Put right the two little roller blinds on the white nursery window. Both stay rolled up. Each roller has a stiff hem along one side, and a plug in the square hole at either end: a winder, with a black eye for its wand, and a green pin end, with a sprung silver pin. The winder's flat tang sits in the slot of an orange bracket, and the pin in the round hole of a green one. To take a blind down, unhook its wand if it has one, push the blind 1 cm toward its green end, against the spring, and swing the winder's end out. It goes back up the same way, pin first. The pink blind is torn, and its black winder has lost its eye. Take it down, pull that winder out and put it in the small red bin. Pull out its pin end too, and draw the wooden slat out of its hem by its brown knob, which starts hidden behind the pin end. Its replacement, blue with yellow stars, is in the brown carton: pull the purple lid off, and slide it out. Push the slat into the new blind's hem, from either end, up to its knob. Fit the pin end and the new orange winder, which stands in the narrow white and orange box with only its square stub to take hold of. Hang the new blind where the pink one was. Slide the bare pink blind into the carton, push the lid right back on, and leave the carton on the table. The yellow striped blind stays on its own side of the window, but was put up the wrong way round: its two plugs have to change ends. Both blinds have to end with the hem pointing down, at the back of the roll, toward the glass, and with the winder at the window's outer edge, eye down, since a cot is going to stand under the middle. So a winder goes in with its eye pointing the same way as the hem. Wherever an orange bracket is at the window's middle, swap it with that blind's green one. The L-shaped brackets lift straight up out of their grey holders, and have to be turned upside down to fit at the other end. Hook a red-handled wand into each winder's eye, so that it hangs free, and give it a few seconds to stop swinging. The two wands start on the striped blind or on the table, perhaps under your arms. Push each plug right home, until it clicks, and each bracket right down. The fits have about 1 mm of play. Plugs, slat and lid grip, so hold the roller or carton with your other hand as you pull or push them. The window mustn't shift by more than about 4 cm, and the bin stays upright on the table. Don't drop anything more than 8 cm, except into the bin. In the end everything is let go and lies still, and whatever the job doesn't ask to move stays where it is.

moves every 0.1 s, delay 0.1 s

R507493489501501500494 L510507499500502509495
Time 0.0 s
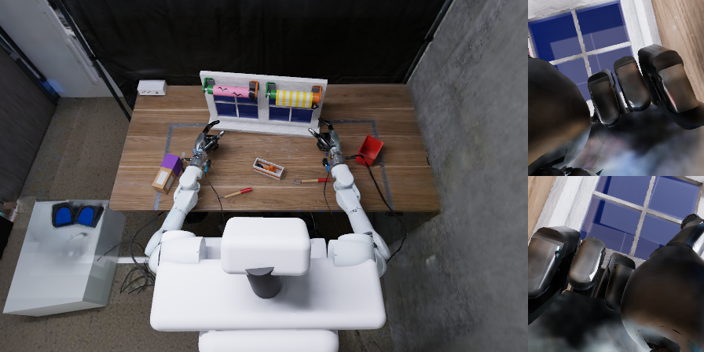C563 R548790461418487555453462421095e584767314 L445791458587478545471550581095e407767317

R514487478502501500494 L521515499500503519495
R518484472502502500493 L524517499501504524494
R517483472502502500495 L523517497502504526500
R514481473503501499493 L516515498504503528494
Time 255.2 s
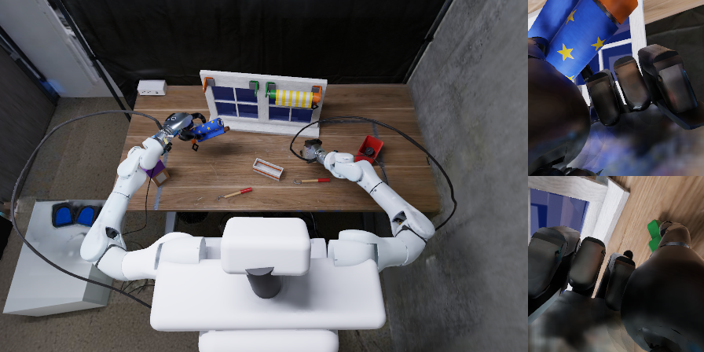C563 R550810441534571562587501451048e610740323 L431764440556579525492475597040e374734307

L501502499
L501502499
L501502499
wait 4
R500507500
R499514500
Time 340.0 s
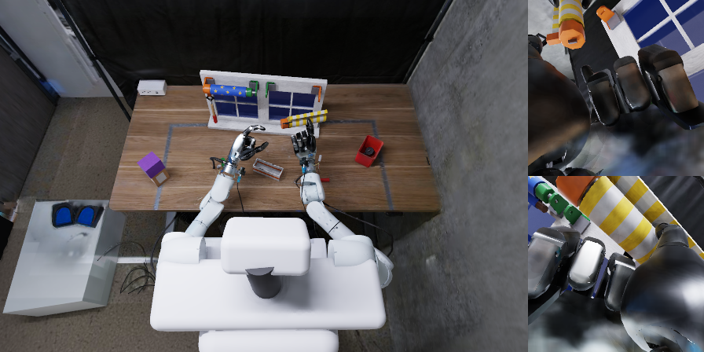C563 R535751440483424562520436426040e585769303 L495756423597482513486491599053e416772306

R513496502 L514494477519511525500
R511496501 L513503478518510525500
R510496501499500500490 L512508479518510525500
R510496501 L507516482517510526500
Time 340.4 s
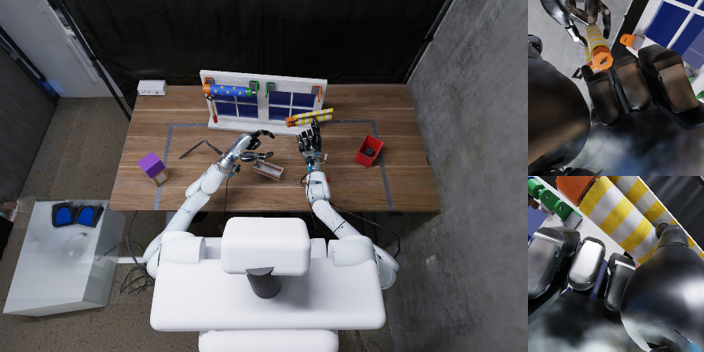C563 R540749441484424563520435426040e589767302 L501757413598517497510464593053e406767313

R511496501 L503520484517509526500
R511496501 L497526488517508527500
R510496500 L492529491516508527500
R510495500 L483532497516507528500
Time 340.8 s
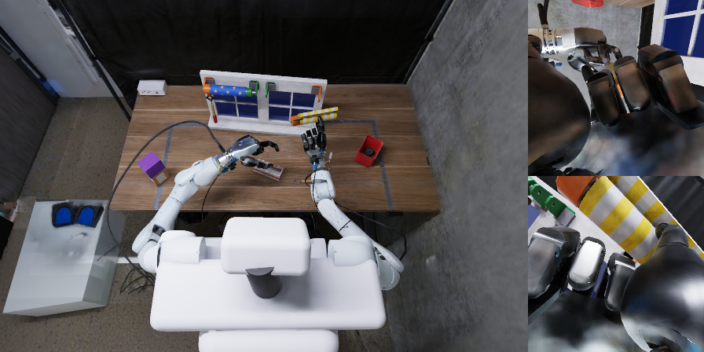C563 R545748441484424563519435427040e592765301 L502768407583555494538452579053e398760319

R510496500 L478534500516507528500
R510495500 L470534506515506528500
R510495500 L464534510515505528500
R510495499 L458532514514504528500
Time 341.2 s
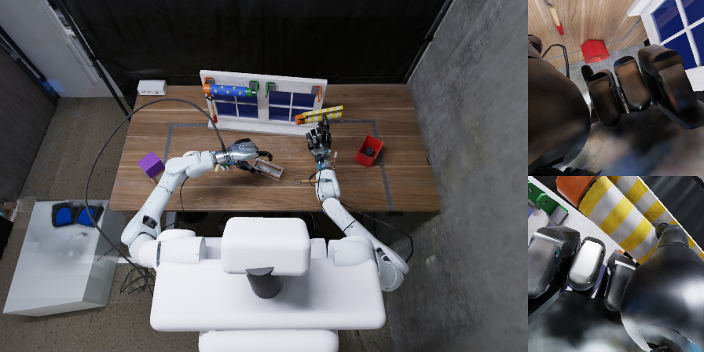C563 R549746441484424563519435427040e595764300 L491784408553585504564457564053e391753324

R510495499 L455528516513503527500
R509495499 L452523519512502526500
R509495499 L452521520511502525500
R509494499 L451517523511501523500
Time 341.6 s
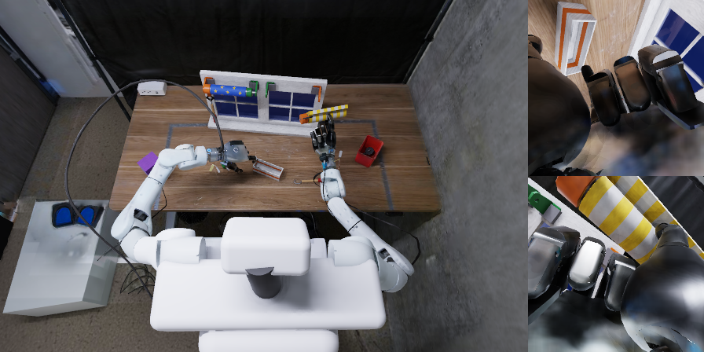C563 R553744441484424563519435427040e598762299 L471797416516597520580475555053e386745327

R510494498501500500490 L450514523511501523500
R512492497 L451512526512501523500
R514492497501499499490 L455512529512500523500
R512492498 L477519520508500514500
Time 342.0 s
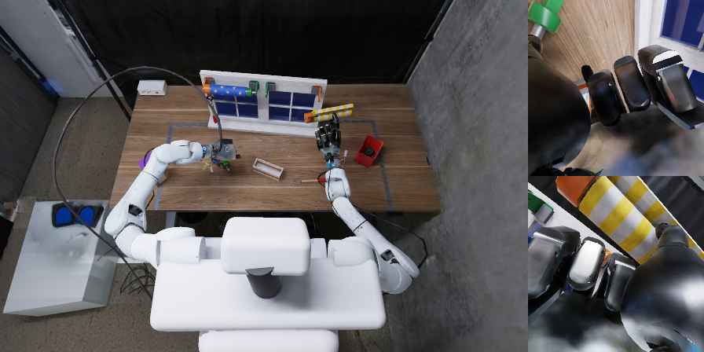C563 R558742440483424562519436426040e601759297 L450804428483591537585495552053e384741329

R509494498 L497526509505501506500
R503498499 L505520500
L503509496
hold
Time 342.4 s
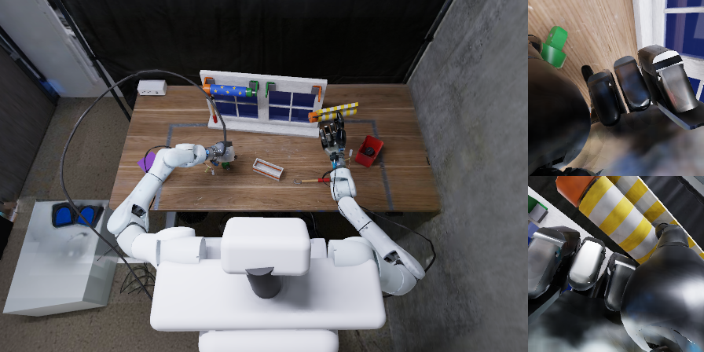C563 R561740439483423562519436426040e603757296 L446811432474587543586500552053e385742329

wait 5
L500507500
L500514500
L500520499
L502521498
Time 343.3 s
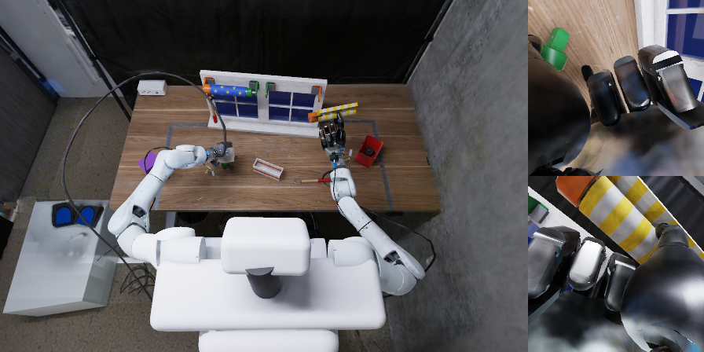C563 R561740439483423562519436426040e603757296 L446814432474586544586499552053e385743329

L501517498
L501515498
L500511499
L501508498
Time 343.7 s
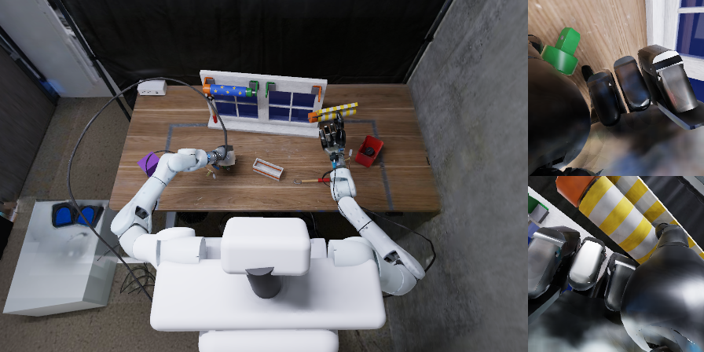C563 R561740439483423562519436426040e603757296 L446820432475586543586499552053e386745329

L501506497499501500481
L503505496499501500481
L502503498500500500468
L501502499500500500476
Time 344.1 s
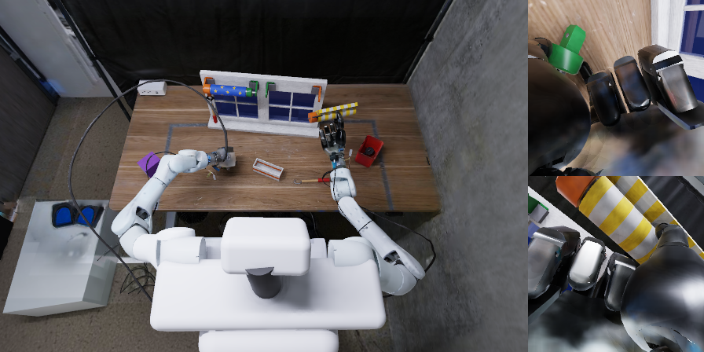C563 R561740439483423562519436426040e603757296 L447821432475587543586499551035e387745329

L500502499500500500479
L500502499500500500479
L500502498499500501479
L500502498
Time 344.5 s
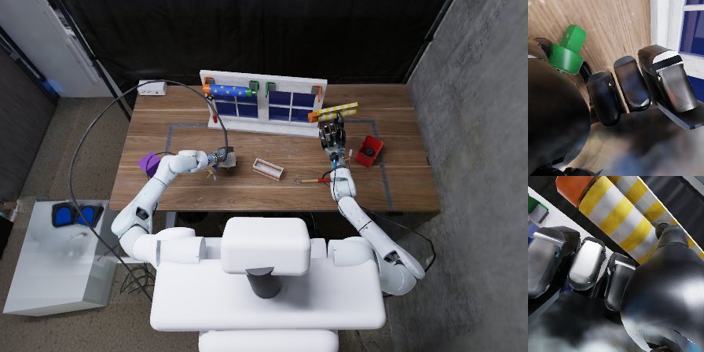C563 R561740439483423562519436426040e603757296 L447821432475587543586499551034e387745328

L500501499
hold
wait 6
L500489499
L500476499
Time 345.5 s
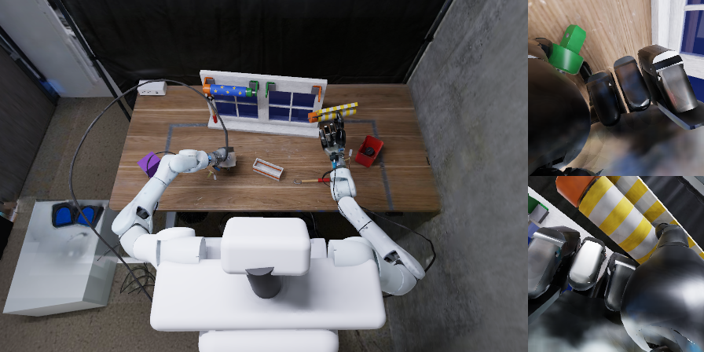C563 R561740439483423562519436426040e603757296 L447821431474587542586500551034e387745329

L500465503
L499460508503500499490
R500490499504499495490 L497464505502500498490
R499480497509498490490 L494468502500499497490
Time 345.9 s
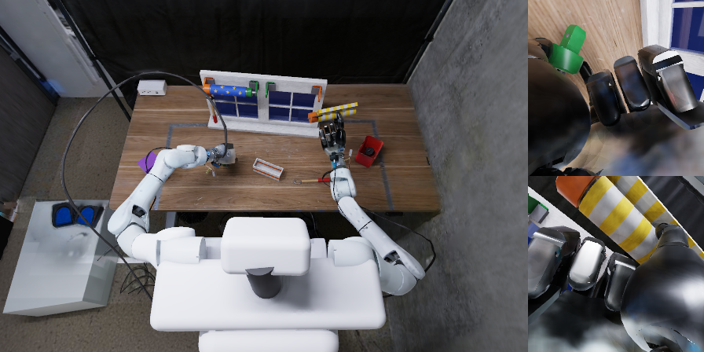C563 R561739439481423561519436425040e604757296 L448811430476588541586500551034e385742329

R496472495513498485490 L505467497498499492490
R491470494515497482490 L517463493497499486490
R484473492515496480490 L529460490496498481490
R479478491514496480490 L536460489496498479490
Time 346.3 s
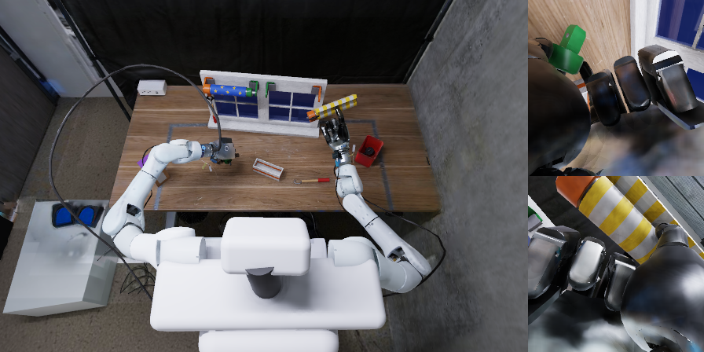C563 R558728437461419544509449415040e607753298 L453799425490593535585490552034e383739328

R475486490513495481490 L540458490495497478490
R474491490512495481490 L541457491494497477490
R473497491511496481490 L538454492493497476490
R472499490510496481490 L536453492492496475490
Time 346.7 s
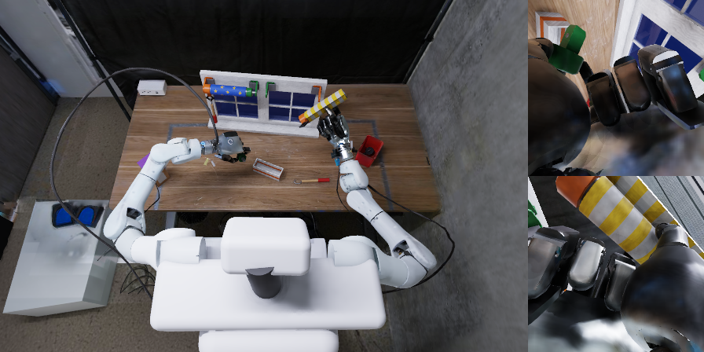C563 R547721432437427526503464407040e610749302 L470783419521595525576469557034e383742326

R471504490510495481490 L531451494490495475490
R470508489510494480490 L529450494489495474490
R471515490510495479490 L523449498487494473490
R472518490510495479490 L519451498485494473490
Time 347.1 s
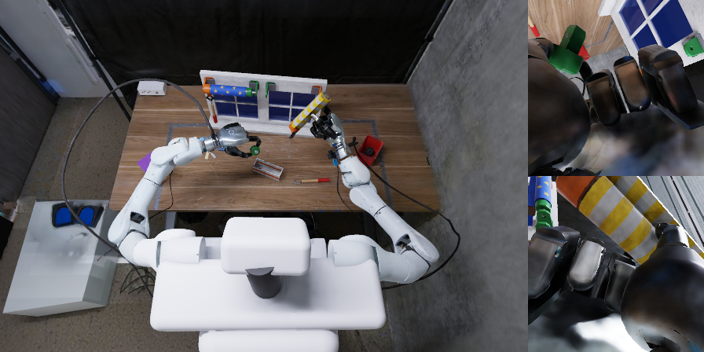C563 R536722428419443512502476403040e612746306 L483765416550586513560455566034e385746324

R474524491509495478490 L511455502485494474490
R475528492508495478490 L508458504484495474490
R478534494508495477490 L502464509482495474490
R480538494508495476490 L499469510481495475490
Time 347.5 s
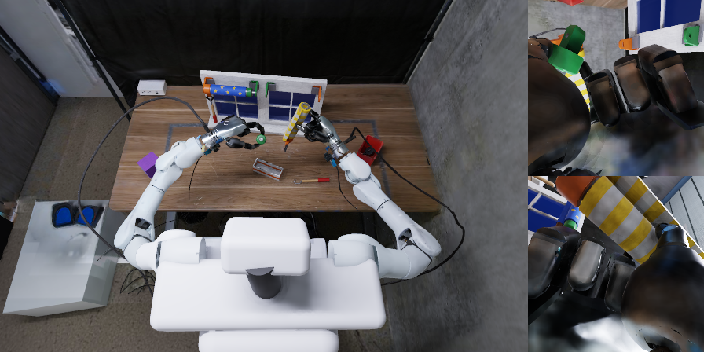C563 R523733424403476498505491401040e613743311 L490744415582556497533456583034e389752320

R484544497507495475490 L498480513480495477490
R486548498507495474490 L499485514481495478490
R490549501506497475490 L503495513483496482490
R493547503506497477490 L508503511484497485490
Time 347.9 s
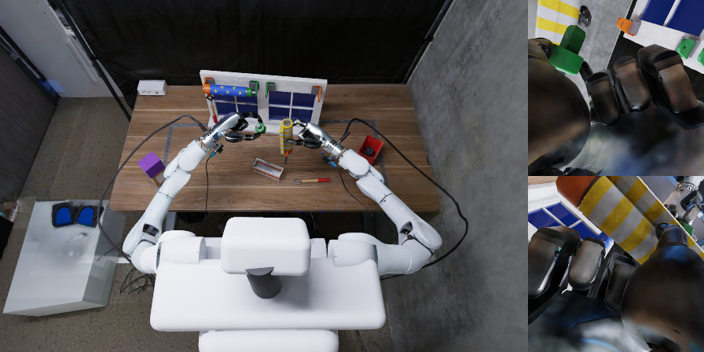C563 R516752422401514490510498401040e613740315 L489736421597524491515474595034e394758317

R496542506506498479490 L515509507488499489490
R497538508505499481490 L521513503492500493490
R498523506503499488490 L519517502496500497490
R499512504502500494490 L515519502
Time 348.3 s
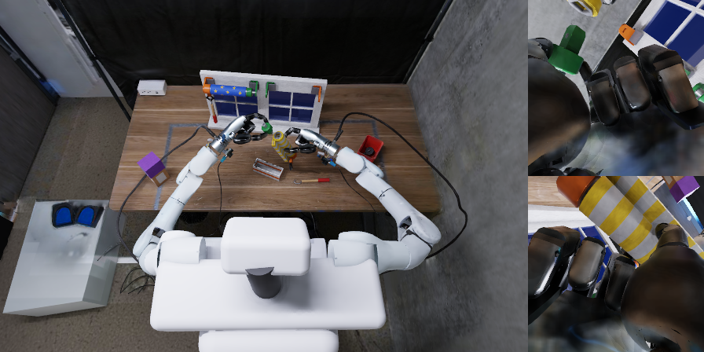C563 R514769424410543489513502401040e613739319 L496741422599509490512488599034e400763316

R499504502501500497490 L507510503
L501501503
R498499499e498504498 L498496503
Re498504498 L498496503
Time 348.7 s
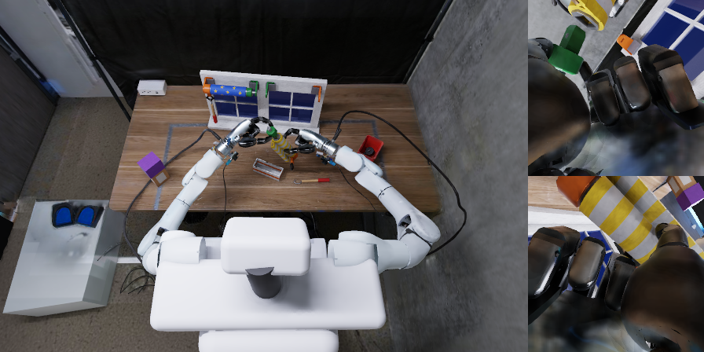C563 R514771425413547489514502401040e613739320 L500746422599509489512489599034e403764317

L498496502
L498497502
L498498501
hold
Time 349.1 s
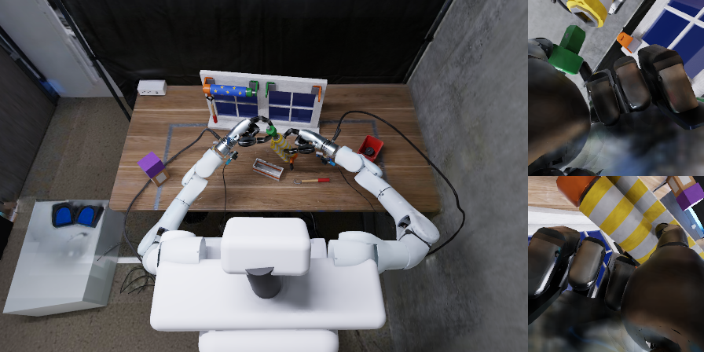C563 R514772425412547489514502401040e612740319 L499745423599509490511488599034e403764317

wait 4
L501503501
L502506501
L502508501499500499490
L503508500
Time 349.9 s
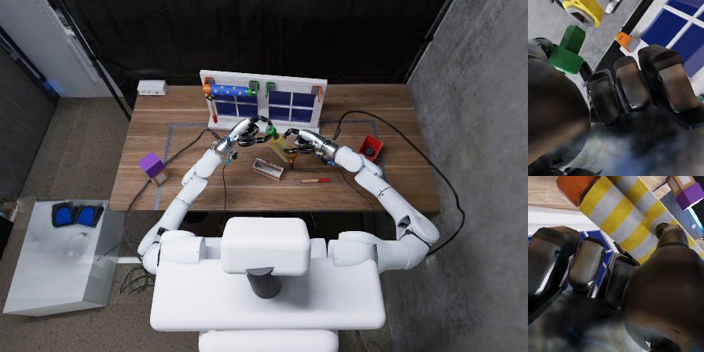C563 R514771425412547489514502401040e612740319 L499746423599509490511488599034e403764317

L503507500
L504506500
L504505500
L503505500
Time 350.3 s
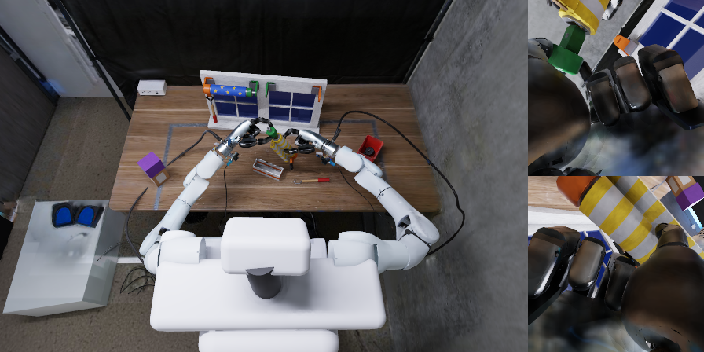C563 R514771425412547489514502401040e612740319 L500748424599509490511488599034e404765317

L503505500
L504506500
L503504500
L501503500
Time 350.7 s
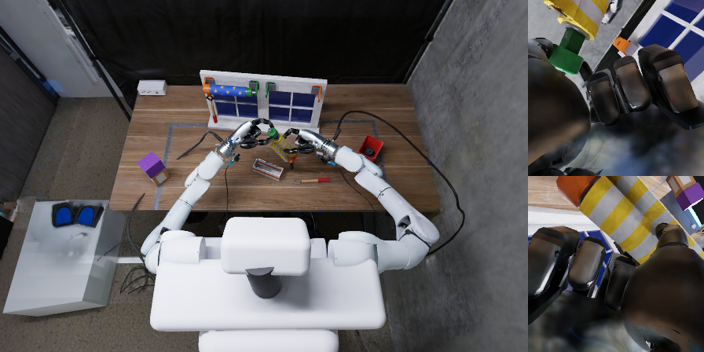C563 R514772425412547489513502401040e612740319 L501749423599508490511488599034e405765317

hold
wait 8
L502502500
L503505501
L503506501
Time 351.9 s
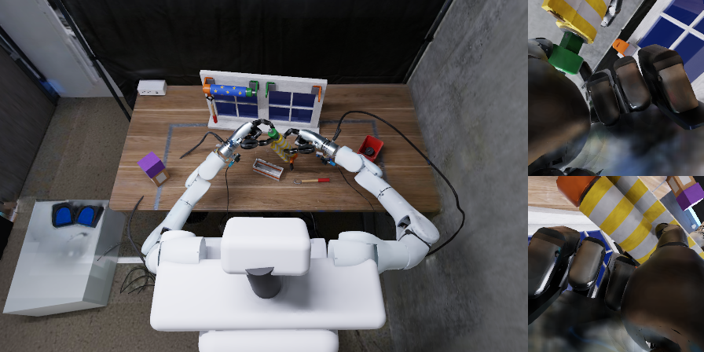C563 R514772425412547489513502401040e612740319 L501751423599508490511488599034e405765317

L503507501
L504508500
L504510500
L504508500
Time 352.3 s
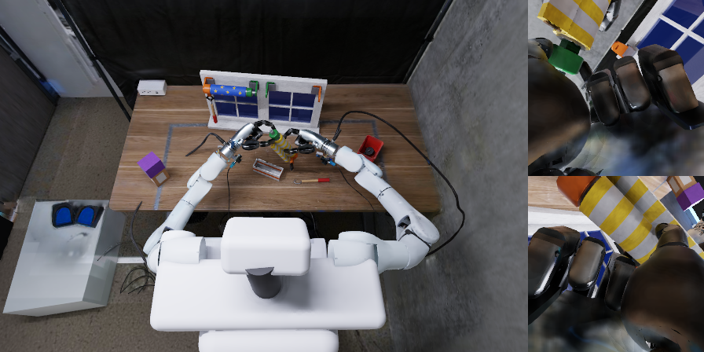C563 R514772425412547489513502401040e612740319 L502753424599508490511488599034e407766318

L504507501
L503507501
L504508501
L503508500
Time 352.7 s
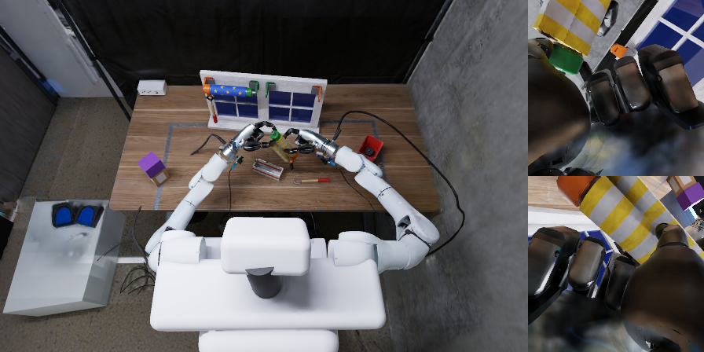C563 R514772425412547489513502401040e612740319 L503755424599508490511488599034e408766318

R499499499 L502507499
R498498499 L502506499499500501514
R498498499 L502506499
R498498499 L502506499
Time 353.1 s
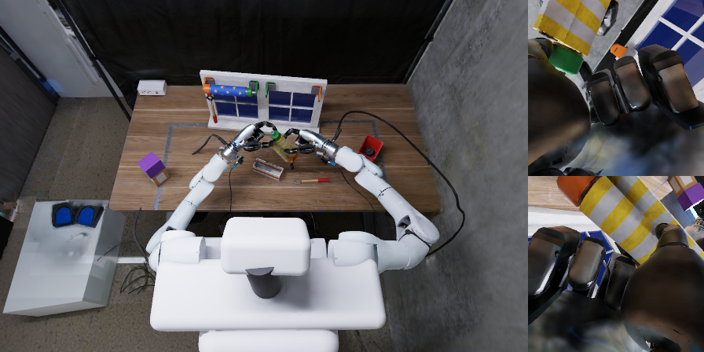C563 R514772425412547489513502401040e612740319 L504755424599508490511488599038e409767319

L502504499499501501492
R501499502 L501503499499501501491
R501499502 L501503500
R500498501 L500503501
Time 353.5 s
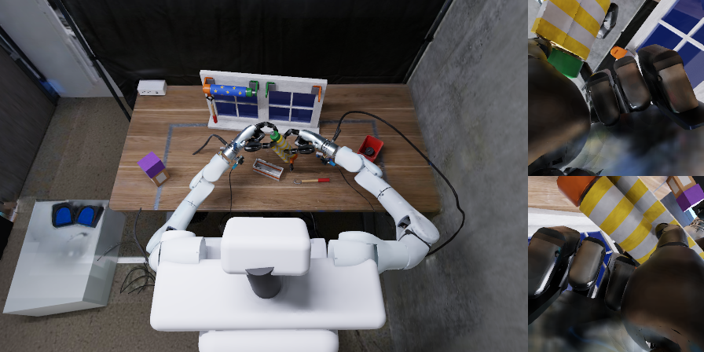C563 R514772424413547489514502401040e612740319 L504756424599508490511488599036e409767319

R500498501 L500502501
R500498500 L499502500
R500498500 L499504501500500500518
L499506501500500500518
L500505500500500501508
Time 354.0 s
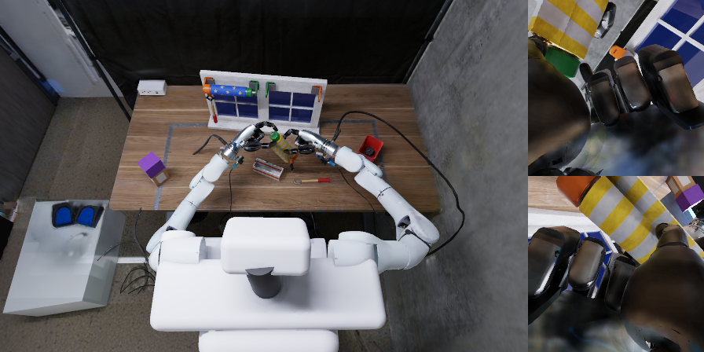C563 R514772424412547489514502401040e612740319 L504756424599508490511488599047e409767319

R501499502 L502504498
R501499501 L502503497
L502503497
L502503497
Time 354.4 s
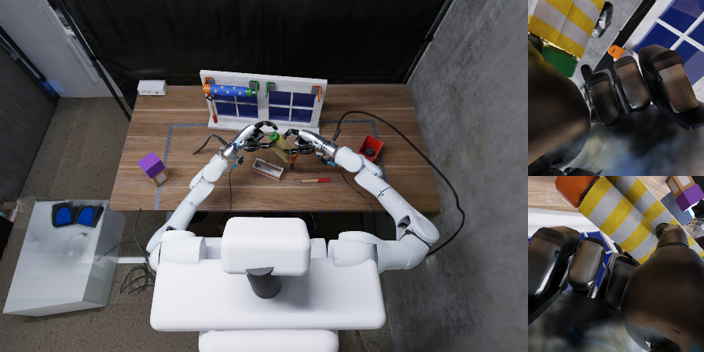C563 R514772424412547489514502401040e612740319 L503756425599508491510488599051e409767319

L502503497
L502503497
L502503497
L502503497
L502503497
L502503497
L502503497
L502503497
L490502498
L478501499
R501502501 L470500501
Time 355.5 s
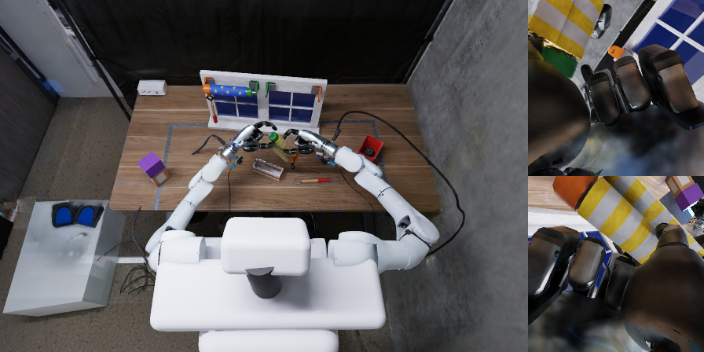C563 R514771424412547489514503401040e612740319 L502756424599508490511488599051e407766319

R500506500500500498490 L467497504
R495524500501500489490 L473488501
R491540500501500481490 L479481498501499498500
R493546504502502478490 L486478497
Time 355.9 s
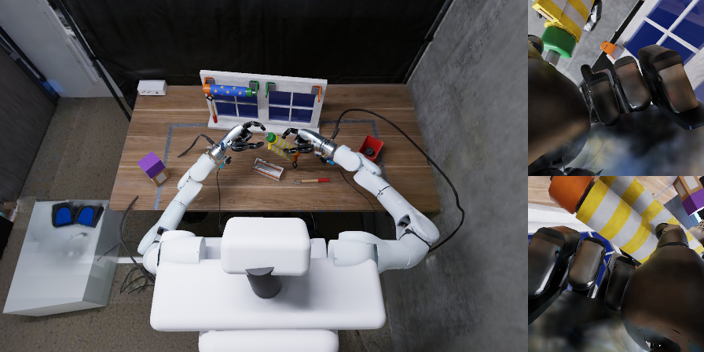C563 R513775426417555491513504401040e612740320 L491756425599509490511490599051e402764317

R498547510504504477490 L489478499501500498500
R507544518507507478490 L491477503501499497500
R512540523508509479490 L493478505501499497500
R518534527509511479490 L495479507500499497500
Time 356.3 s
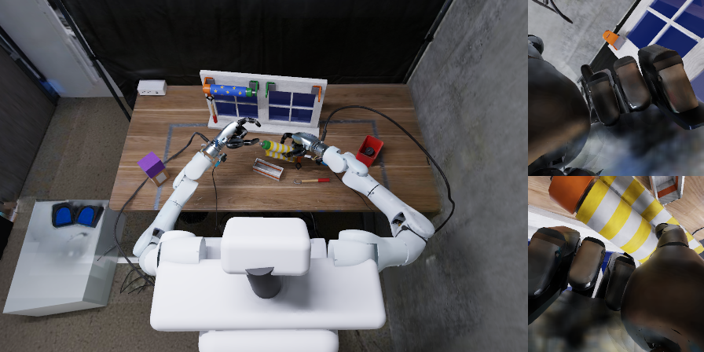C563 R514791433437578503506509401040e610741324 L487751425599506491509491599051e400762316

R519528530511511480490 L496479510500499497500
R520517531513512481490 L498479512501499497500
R522510531514513482490 L499479513501499496500
R521497529516513483490 L500480514500499496500
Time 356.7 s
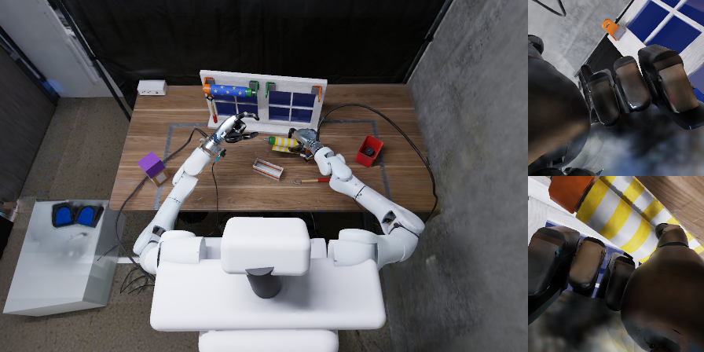C563 R523798447463589527494527404040e604745327 L486745430600503493507492599051e400762318

R519489527517513484490 L501481515500499496500
R516477523519513485490 L502480515500499496500
R514469520520513486490 L503480516499499496500
R511459514521512488490 L504480517499498496500
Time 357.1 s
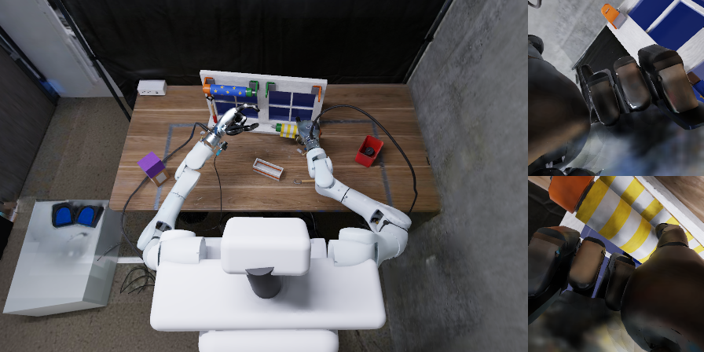C563 R530789458491583556485554417040e597750332 L487740436600499495505494600051e403762322

R509453509522512489490 L504480517500498496500
R505449502522512490490 L505480518500499496500
R501449497522511491490 L505480519499499496500
R495449492524510491490e467519501 L506481523499499496500
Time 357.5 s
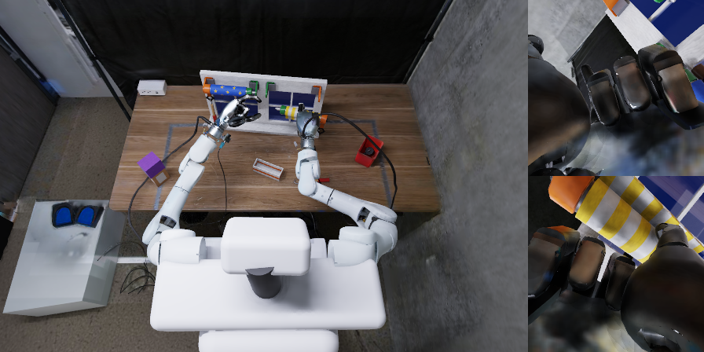C563 R533767462513560579483580442040e588754336 L489735443600494497502497600051e406762328

R492450489525510491490e461523496 L507481526499499495500
R488481493519508492490 L508484532499499495500
R485506501514505491490 L508487536499499495500
R492515511506502493490 L505491523
